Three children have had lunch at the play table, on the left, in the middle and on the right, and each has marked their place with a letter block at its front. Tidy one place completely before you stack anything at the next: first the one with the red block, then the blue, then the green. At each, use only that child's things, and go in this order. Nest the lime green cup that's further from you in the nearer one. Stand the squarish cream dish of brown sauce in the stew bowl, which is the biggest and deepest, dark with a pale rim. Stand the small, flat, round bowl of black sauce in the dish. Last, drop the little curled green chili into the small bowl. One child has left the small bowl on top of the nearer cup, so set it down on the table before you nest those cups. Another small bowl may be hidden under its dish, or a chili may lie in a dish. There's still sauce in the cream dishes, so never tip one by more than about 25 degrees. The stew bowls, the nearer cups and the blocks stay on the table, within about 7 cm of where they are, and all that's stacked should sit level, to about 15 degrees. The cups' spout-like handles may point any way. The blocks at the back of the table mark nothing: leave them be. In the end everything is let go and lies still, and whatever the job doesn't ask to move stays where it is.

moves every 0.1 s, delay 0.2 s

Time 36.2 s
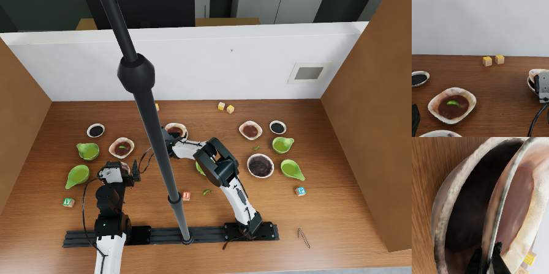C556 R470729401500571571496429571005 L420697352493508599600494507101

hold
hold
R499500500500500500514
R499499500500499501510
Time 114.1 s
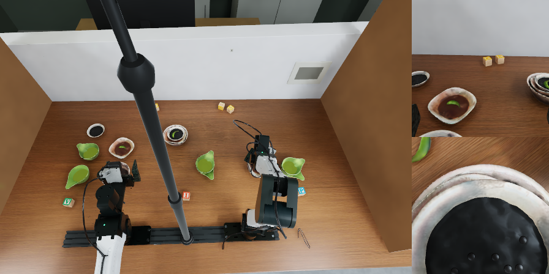C556 R571728365529588539579501439089 L420697352493508599600494507101

R498512499
R499513498
R499512498496500500490
R500509498497500500490
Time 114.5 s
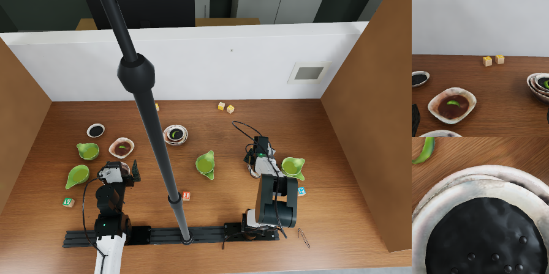C556 R571729366529587541579502439089 L420697352493508599600494507101

R500507498
R500507498
R500507498
R500506498
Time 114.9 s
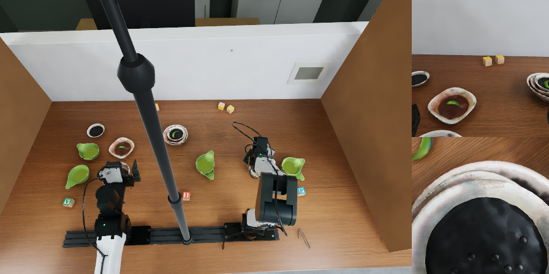C556 R570730366529587540579502439089 L420697352493508599600494507101

R500505498
R500504499
R500503499
R499503499
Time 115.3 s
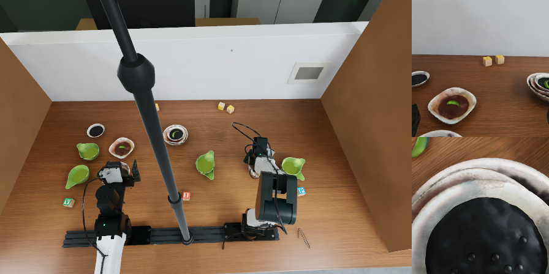C556 R571731365530587539579501438089 L420697352493508599600494507101

hold
hold
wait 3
R499500500499499501514
R499500500499499501507
